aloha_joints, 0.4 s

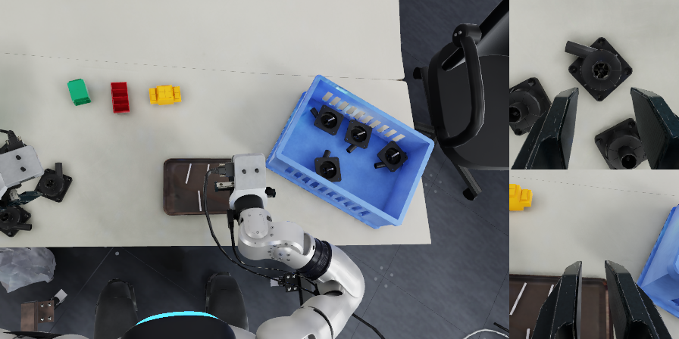R joints -37 -50 25 -40 96 39 -78, 309 -119 122, 84 0 -54, 4 -100 6, 16. L joints -48 77 -36 15 -19 22 -71, 287 249 69, 15 -39 -91, -93 -38 1, 39. Camera 141 3 860, 20 -19 -96, -6 -98 18
[-0.835, 1.343, -0.621, 0.266, -0.338, 0.386, -1.233, 0.48, -0.640, -0.870, 0.439, -0.699, 1.676, 0.687, -1.354, 0.20]

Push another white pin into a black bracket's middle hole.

[-0.835, 1.343, -0.621, 0.266, -0.338, 0.386, -1.233, 0.49, -0.513, -0.666, 0.684, -0.794, 1.719, 0.676, -1.559, 0.19]
